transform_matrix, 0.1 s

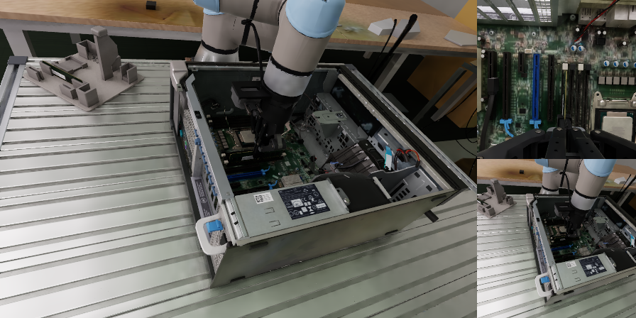R 410 -25 63, 0 1 -100, -100 0 0, 2. Camera 747 -278 470, -58 36 -73, 32 93 20
matrix: -0.003 -1.000 0.002 0.410 -1.000 0.003 0.009 -0.025 -0.009 -0.002 -1.000 0.063; gripper: 0.002

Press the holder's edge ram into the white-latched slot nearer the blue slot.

matrix: -0.005 -1.000 0.001 0.410 -1.000 0.005 0.009 -0.024 -0.009 -0.001 -1.000 0.059; gripper: 0.000
